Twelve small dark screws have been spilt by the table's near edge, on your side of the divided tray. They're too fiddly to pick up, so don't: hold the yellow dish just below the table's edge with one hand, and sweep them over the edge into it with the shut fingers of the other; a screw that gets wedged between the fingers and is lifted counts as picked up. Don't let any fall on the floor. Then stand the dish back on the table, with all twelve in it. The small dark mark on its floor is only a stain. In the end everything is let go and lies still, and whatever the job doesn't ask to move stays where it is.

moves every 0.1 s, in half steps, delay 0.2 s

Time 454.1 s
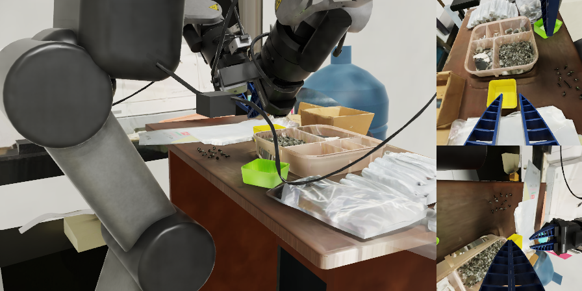C515 R515547467470567568473426562000e548472358 L520552500540563434411513457027e429499531

L505528482
L505540472
L506546470
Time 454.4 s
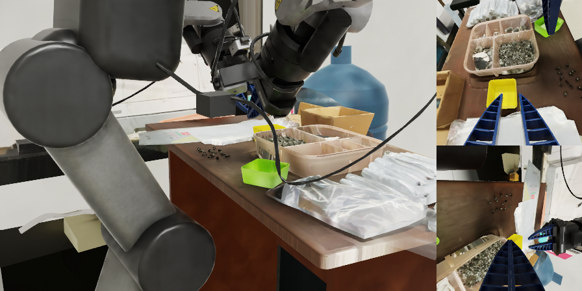C515 R515547467470567568473426561000e548472358 L521554499541564435411513457027e429499531

L503542476
L503532484
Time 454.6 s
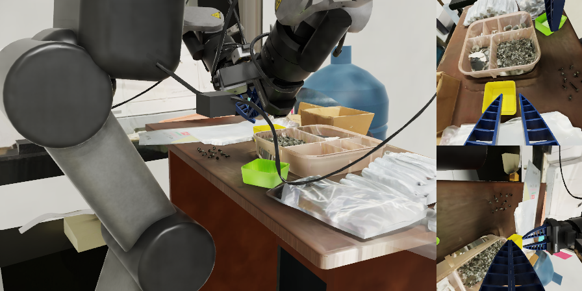C515 R515547467470567568473426561000e548472358 L522558497541564435411513457027e430501529

L503526490
L505524490
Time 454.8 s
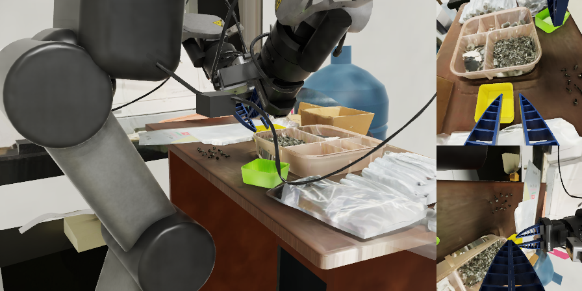C515 R515547467470567568473426562000e548472358 L522562495541564434411513457027e431503527

L504514494
L502504498
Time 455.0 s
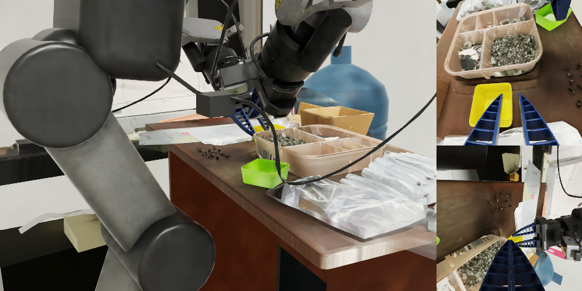C515 R515547467470567568473426562000e548472358 L522564494540564434411513457027e432503526

hold
hold
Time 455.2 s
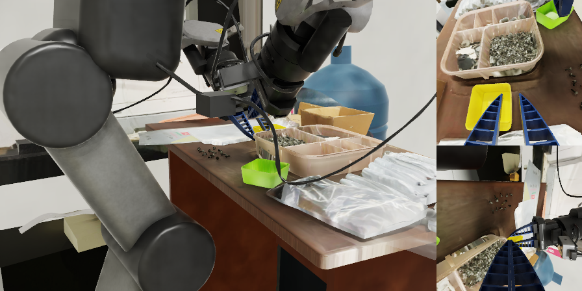C515 R515547467470567568473426562000e548472358 L522566493540564434411512457027e432504526

hold
L500500498500500500473
L500500498498500500473
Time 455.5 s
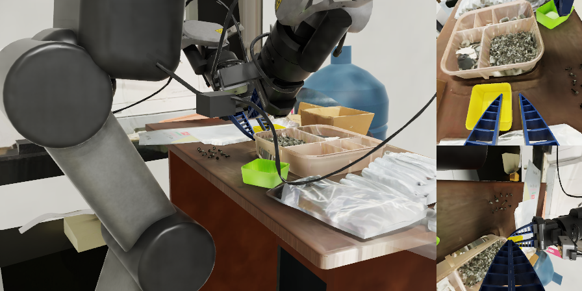C515 R515547467470567568473426562000e548472358 L522566493540564434411512457027e432504526

L500500500498500500487
hold
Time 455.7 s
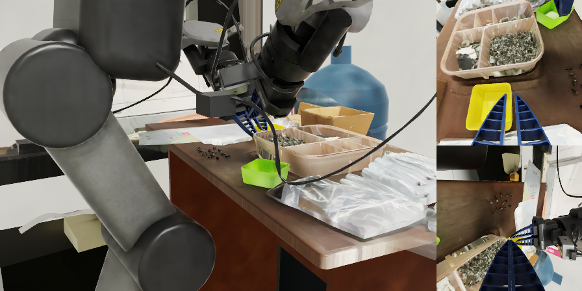C515 R515547467470567568473426562000e548472358 L523566493540564434411512457008e432504526

hold
hold
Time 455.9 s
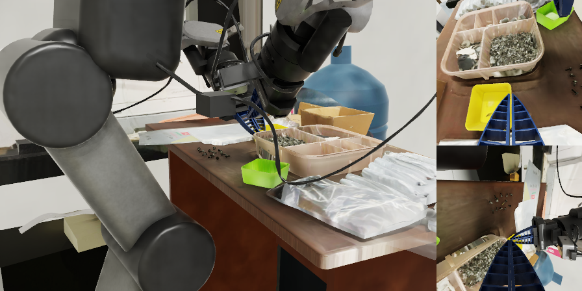C515 R515547467470567568473426562000e548472358 L523566493540563434411512457003e432504525

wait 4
L500488500
L498476500
L494462504
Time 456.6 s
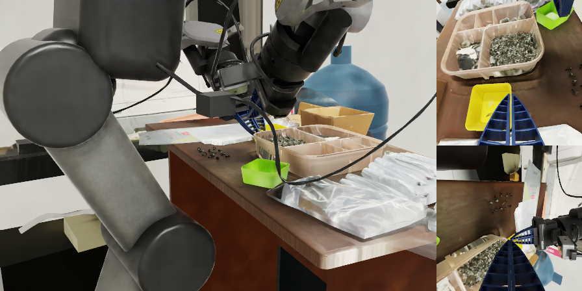C515 R515547467470567568473426562000e548472358 L522565493540563434411512457003e432504526

L488456503
L488462503
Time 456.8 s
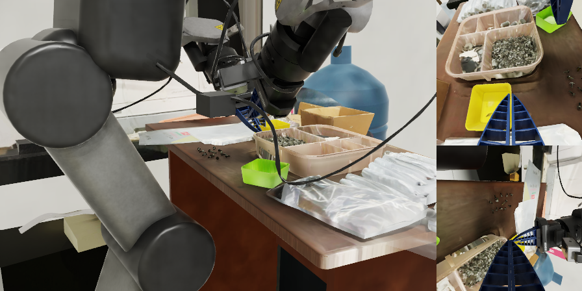C515 R515547467470567568473426562000e548472358 L522562493540563434411512457003e431503527

L490472501
L492486502
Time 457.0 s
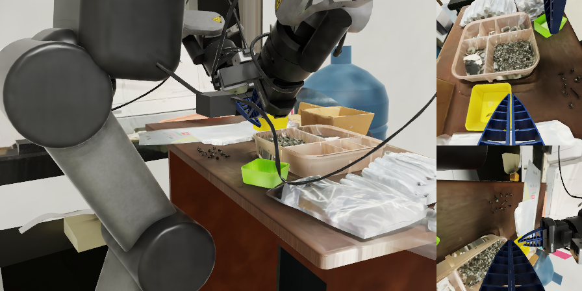C515 R515547467470567568473426562000e548472358 L521558494540563434411512457003e430502528

L496496500
hold
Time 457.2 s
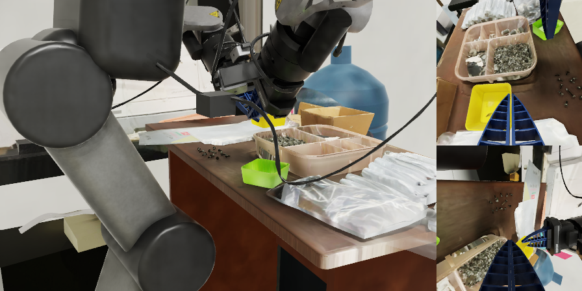C515 R515547467470567568473426562000e548472358 L521555494540563434411512457003e429501529

hold
hold
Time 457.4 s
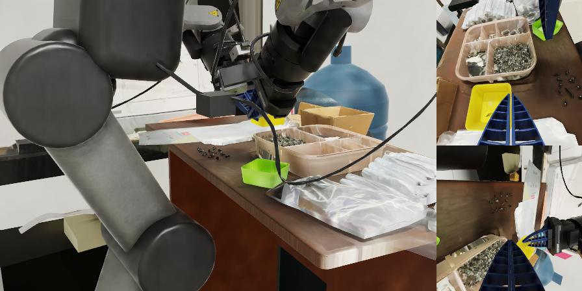C515 R515547467470567568473426562000e548472358 L520555494540563434411512457003e428501529

L484500491
L471502484
L445506473
L426506462
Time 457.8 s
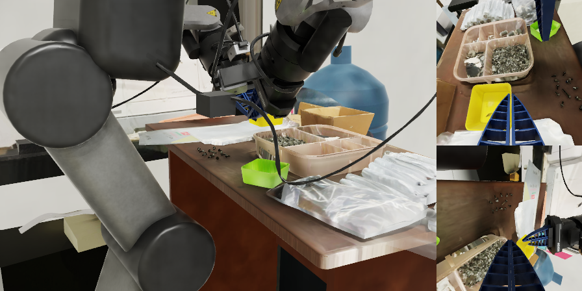C515 R515547467470567568473426562000e548472358 L518555493540563434410512457003e426501528

L404510449500500502498
L395510445
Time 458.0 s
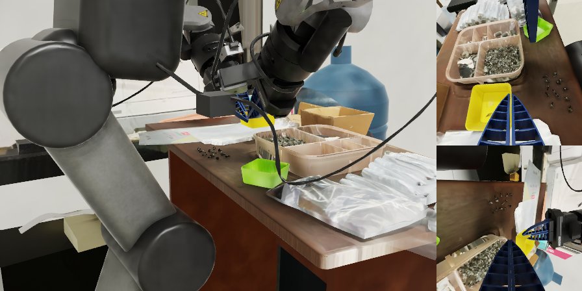C515 R515547467470567568473426562000e548472358 L512555490541563434410513457003e420500527

L389512442500500504498
L387512444
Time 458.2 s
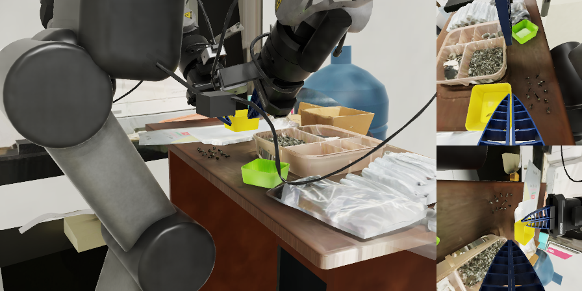C515 R515547467470567568473426562000e548472358 L503556484540563434410512457003e410498524

L387514446
L385516448
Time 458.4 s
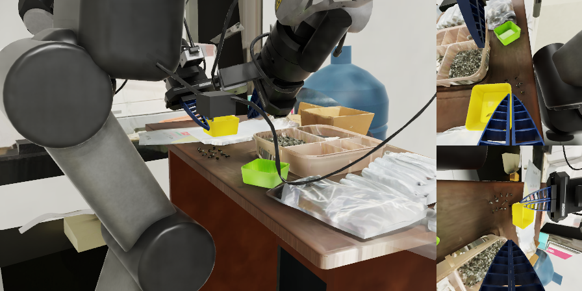C515 R515547467470567568473426562000e548472358 L491557478540564434410512457003e400495519

R493512510502510502500 L402520453
R487522517504518502500 L420524456e451468447
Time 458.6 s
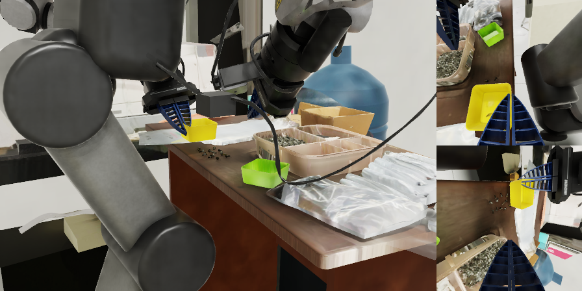C515 R515547467470567568473426562000e547472358 L480559473540564434410512458003e391490515

R466542530506534504500 L464536458e484502453
R460556544508546504500 L498548460
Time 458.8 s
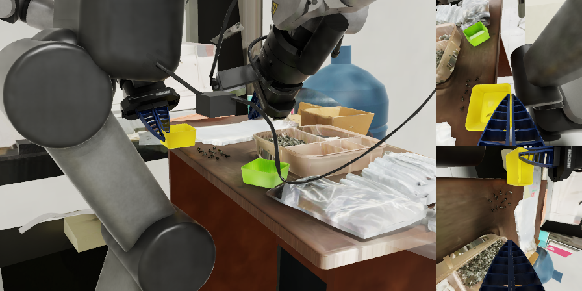C515 R515549468474567570475425562000e544476357 L471561468539564434410512458003e385486510

R456560534507542510500 L518550461
R469560522506532508500 L520550459
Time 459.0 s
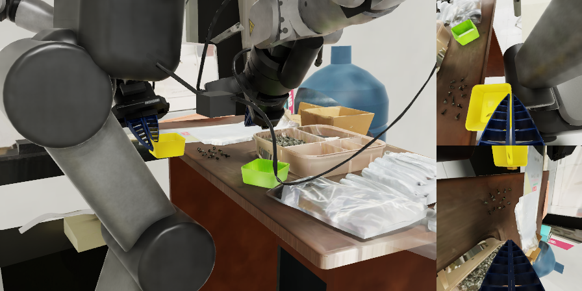C515 R512553472484565575482424562000e532487355 L467565464539564434410511457003e384486505

R485552511502518504500 L518540469
R490542503500506504500e443520511 L513530477
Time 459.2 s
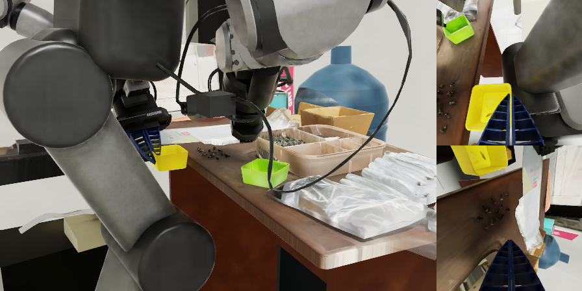C515 R508559476492562578492422562000e517496355 L469570460539564434410511457003e386490502

R500522502e468510504 L509516490
R502506500 L504504496
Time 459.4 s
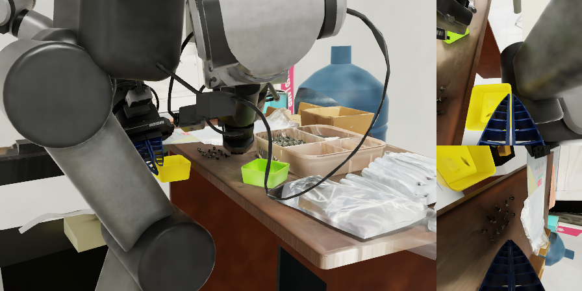C515 R507564476495562578495421562000e509499357 L470574457539564434410510457003e388493500

hold
hold
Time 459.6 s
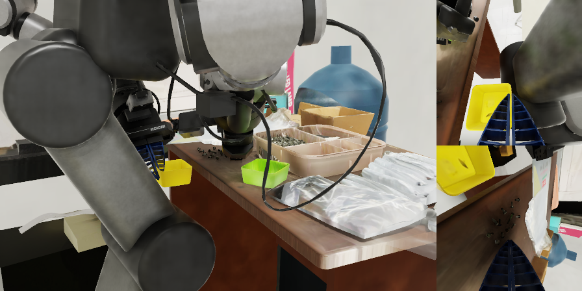C515 R507566476495562578495422562000e507500357 L471575456539564434410510457003e389494499

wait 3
L506500502
L510500505
L508500504
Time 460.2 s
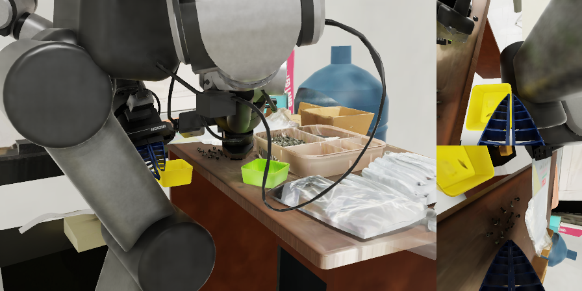C515 R507566476495562578496422562000e506500357 L471575456539564434410511457003e389494499

L506500504
L508500506
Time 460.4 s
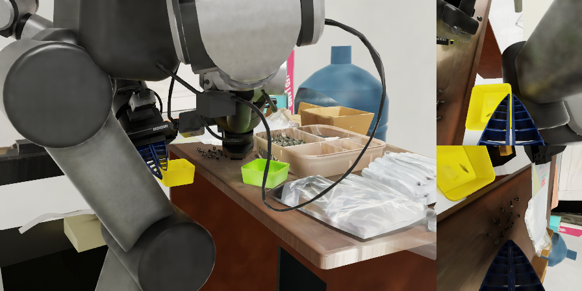C515 R507566476495562578496421562000e506500357 L472575456540564434410511457003e389494500

L508500506
L506500504
